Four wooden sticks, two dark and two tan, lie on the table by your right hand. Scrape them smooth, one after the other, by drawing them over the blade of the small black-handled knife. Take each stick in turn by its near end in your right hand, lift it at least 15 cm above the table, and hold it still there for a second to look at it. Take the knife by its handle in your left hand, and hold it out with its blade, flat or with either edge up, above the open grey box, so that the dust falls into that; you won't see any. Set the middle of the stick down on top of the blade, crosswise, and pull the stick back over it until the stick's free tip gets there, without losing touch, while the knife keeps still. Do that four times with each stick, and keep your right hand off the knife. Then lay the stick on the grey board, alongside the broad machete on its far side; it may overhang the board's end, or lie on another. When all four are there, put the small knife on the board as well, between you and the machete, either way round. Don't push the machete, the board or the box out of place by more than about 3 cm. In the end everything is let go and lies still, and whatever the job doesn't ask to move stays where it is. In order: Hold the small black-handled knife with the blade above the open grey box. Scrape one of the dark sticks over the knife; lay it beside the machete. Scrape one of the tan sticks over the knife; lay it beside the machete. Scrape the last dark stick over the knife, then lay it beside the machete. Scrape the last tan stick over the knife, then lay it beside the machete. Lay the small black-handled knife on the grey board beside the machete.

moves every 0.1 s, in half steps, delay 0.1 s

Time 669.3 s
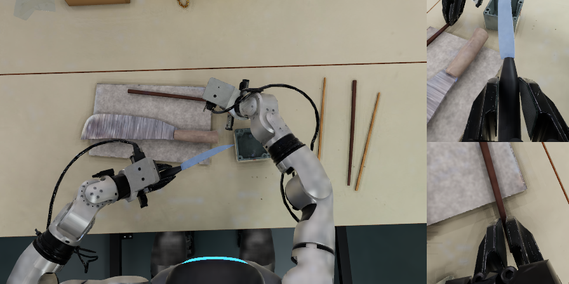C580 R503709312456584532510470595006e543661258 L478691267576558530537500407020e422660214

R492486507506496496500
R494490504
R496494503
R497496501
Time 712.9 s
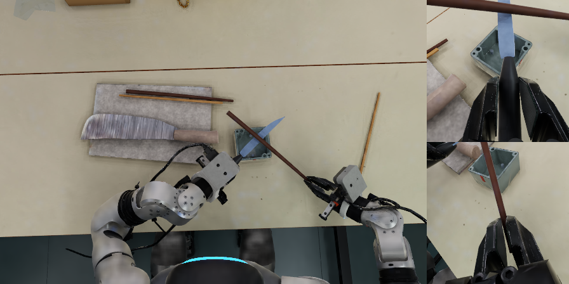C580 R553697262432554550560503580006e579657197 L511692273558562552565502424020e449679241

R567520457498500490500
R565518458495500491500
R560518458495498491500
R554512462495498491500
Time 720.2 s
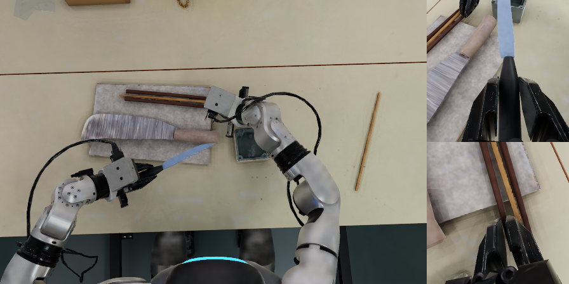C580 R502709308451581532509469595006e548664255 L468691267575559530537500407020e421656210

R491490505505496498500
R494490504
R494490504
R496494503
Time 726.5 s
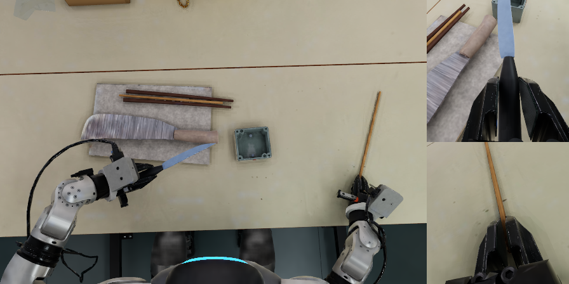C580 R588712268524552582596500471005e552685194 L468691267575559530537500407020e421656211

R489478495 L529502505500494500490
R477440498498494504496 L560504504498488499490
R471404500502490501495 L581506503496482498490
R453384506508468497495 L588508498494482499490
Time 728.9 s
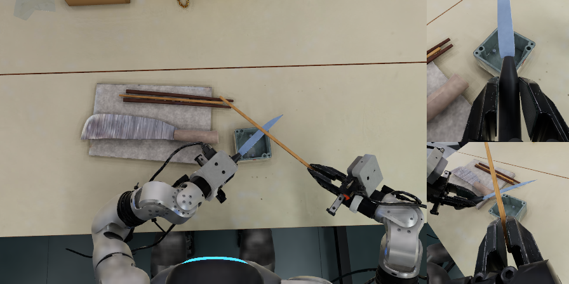C580 R546671269427541554559501580006e577666203 L511692273558562553566502425020e449679241

hold
hold
hold
hold
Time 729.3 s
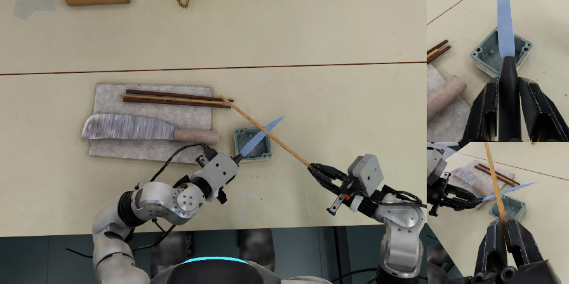C580 R546671269427541554560500580006e577666203 L511692273559561553565502424020e450679241

R500500500500500500508
hold
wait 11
R487534509
R473568520501500503500
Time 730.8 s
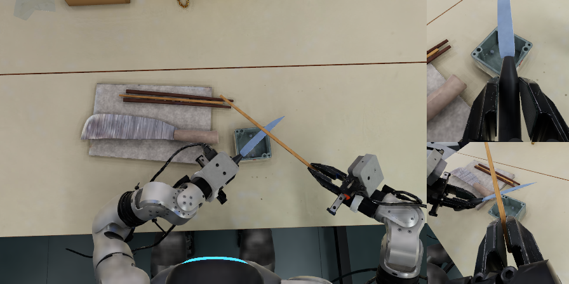C580 R545673270426539554559501581006e576668203 L511692273559561553565502424020e450679241

R466578524
R467570522
R478556514
R486548507
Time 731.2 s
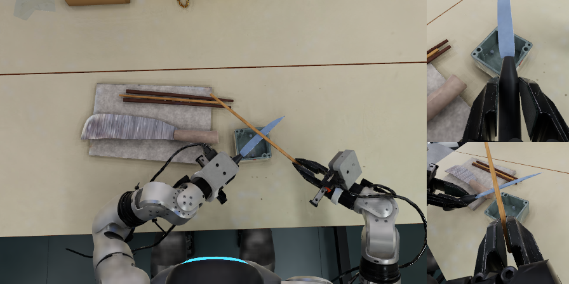C580 R540683273426539554559502580006e573672204 L511692273559561553565502424020e450679241

R493538501496500494500
R496532500494500490500
R505520494495498491500
R512512488496498494500
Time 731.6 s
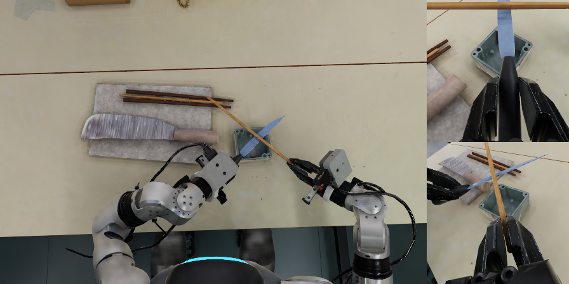C580 R540688273427543554560501580006e572673203 L511692273559561553565502424020e450679241

R526508479
R535508473
R545510466500500496500
R551512462498500495500
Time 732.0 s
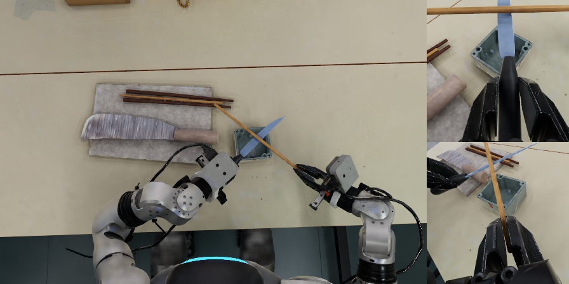C580 R546690269428544553559502580006e572672200 L511692273559562552565502424020e450679241

R558514457
R562514454
R565516453500500496500
R565516453
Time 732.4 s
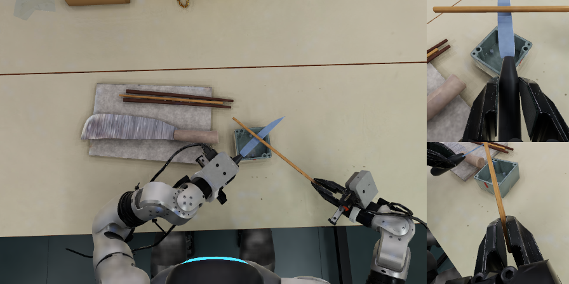C580 R556692261429546552560501580006e572670195 L511692273559562552565502424020e450679241

R561516456498500495500
R557518456496500494500e510472485
R549514459495500496500e515464487
R540506464496500498500
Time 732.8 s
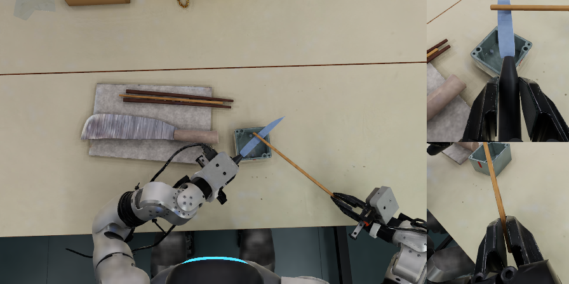C580 R567695254431550551559500580006e573667193 L511692273559562552565502424020e450679241

R520486481
R509466491
R467460522e515458492
R430464549e515464501
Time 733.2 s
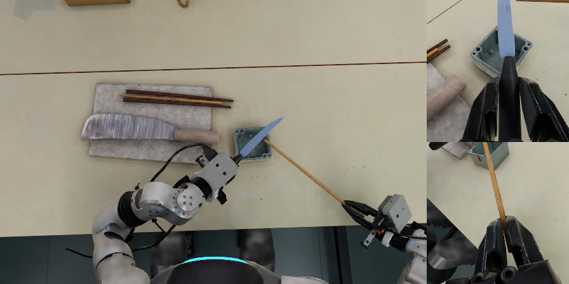C580 R569691253431551552560500580006e575662192 L511692273559562552565502424020e450679241

R396476570502500505500
R386484576503500508500
R390494572501500507500
R398502564498500508500
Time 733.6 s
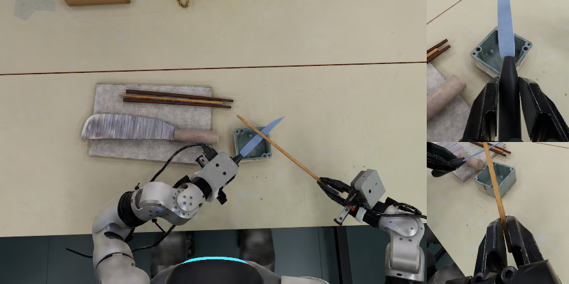C580 R548686269429547553559497581006e578661198 L511692273559562552565502424020e450679241

R425516542495502506500
R447522523494500504500
R474530508493500501500
R488530501
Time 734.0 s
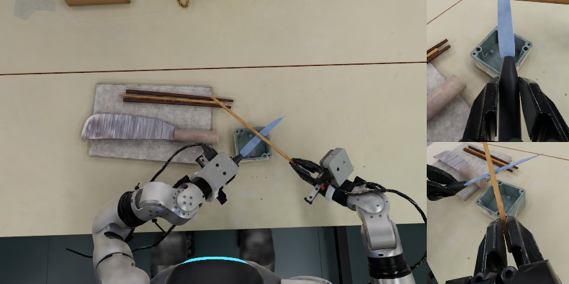C580 R540688274428546552559500581006e578663204 L511692273559562552565502424020e450679241

R506522492497502496500
R515510487
R526508479498500495500
R534508476
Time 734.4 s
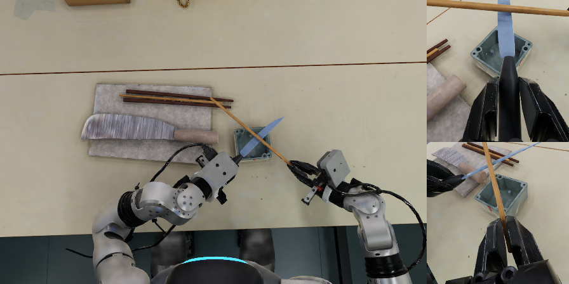C580 R542691272429547552560502580006e578663202 L511692273559562552565502424020e450679241

R546510469498500495500
R553512463498500495500
R559514460499500493500
R562516459499500493500
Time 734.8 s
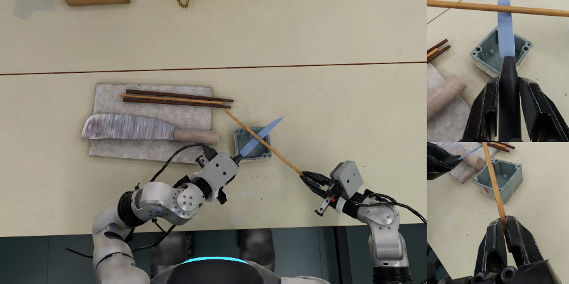C580 R552694264430551551560502580006e577661197 L511692273559562552565502424020e450679241

R564518455499500493500
R565518453499500493500
R561518456498500495500
R558516457496500494500
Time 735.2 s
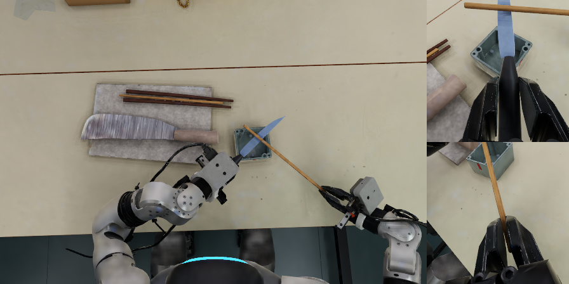C580 R561697258432553551560501580006e576661193 L511692273559562552565502424020e450679241

R549512462496500494500
R544508463496500494500
R527486475
R513468486
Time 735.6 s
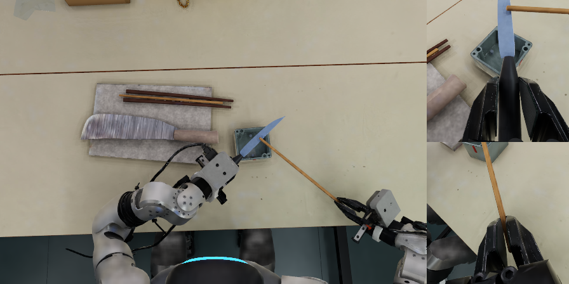C580 R569697252434556550560500580006e576659192 L511692273559562552565502424020e450679241

R468460520e510464498
R431464551503500504500e515472511
R399474571503500508500
R386484576501500512500
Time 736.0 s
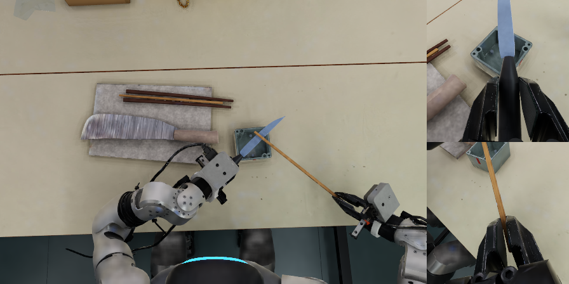C580 R560691259433555550559498580006e578656194 L511692273559562552565502424020e450679241

R390492572501500512500
R400500561499502511500
R439508531497502507500
R471512504494502504500
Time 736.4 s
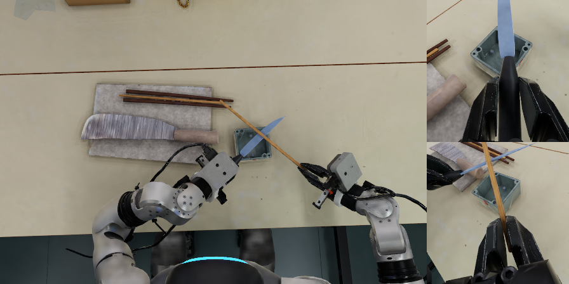C580 R543688272430549552559499581006e580657202 L511692273559562552565502424020e450679241

R495510496
R497504496
R499502497
hold
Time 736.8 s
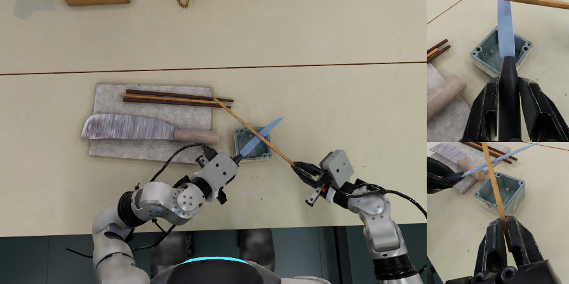C580 R542690272430550552560501580006e580659204 L511692273559562552565502424020e450679241

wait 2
R488504507503500504500
R476506517506500510500
R481516513503498504500
R493528505497500496500
R507522495495500491500
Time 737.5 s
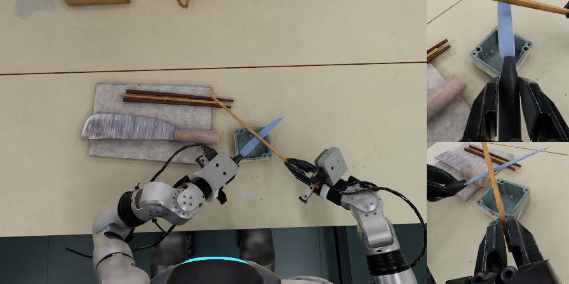C580 R539691273428547552560502580006e579661205 L511692273559562552565502424020e450679241

R516512490496500494500
R529508481498500495500
R538508476499498493500
R550510471500498491500
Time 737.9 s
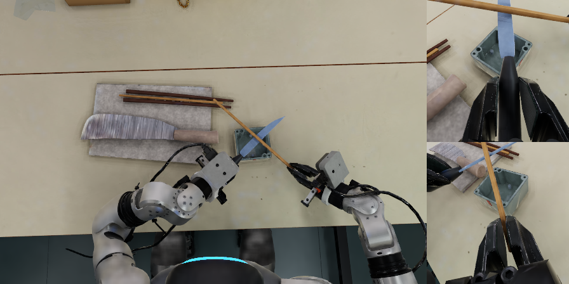C580 R544694269430550551560503580006e579659202 L511692273559562552565502424020e450679241

R553512468500498491500
R559514464500500491500
R563518461500500491500
R565518458498498490500
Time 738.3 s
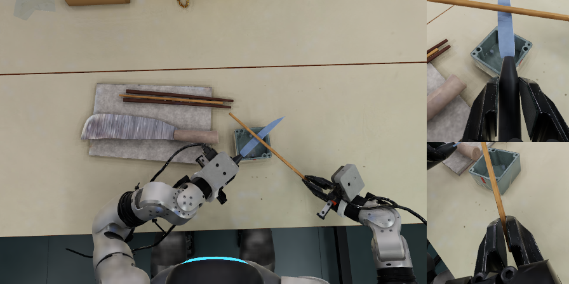C580 R552697263432553550561503579006e579658197 L511692273559562552565502424020e450679241

R565518456498498490500
R562518459497498492500
R559518460497500492500
R553512463495500491500
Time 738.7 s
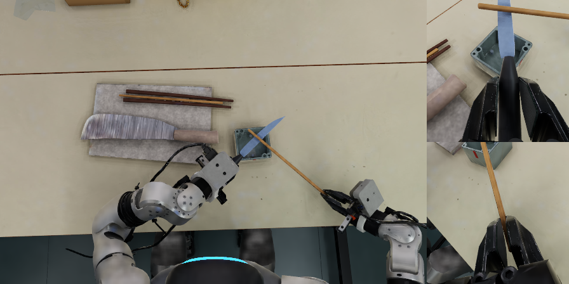C580 R563700256434557549560501580006e578657194 L511692273559562552565502424020e450679241

R548508465495500491500
R530484479496498494500
R514464489
R469458523502500501500
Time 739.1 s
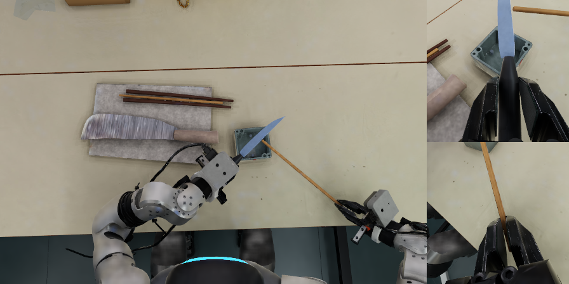C580 R569698251436561547560501580006e578655193 L511692273559562552565502424020e450679241

R432462554505500504500
R402472575506500510500
R391480579506500512500
R393490571503500512500
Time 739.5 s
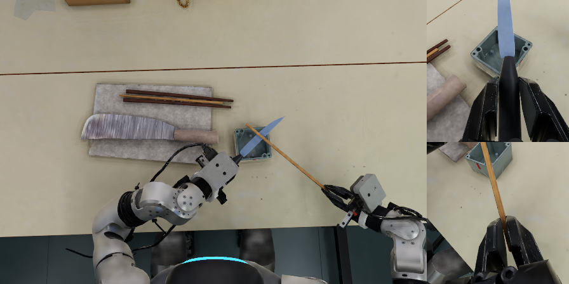C580 R554692264434556550559498581006e579654197 L511692273559562552565502424020e450679241

R402496562501500512500
R429508541498502508500
R451516523497502505500
R477528507495502502500
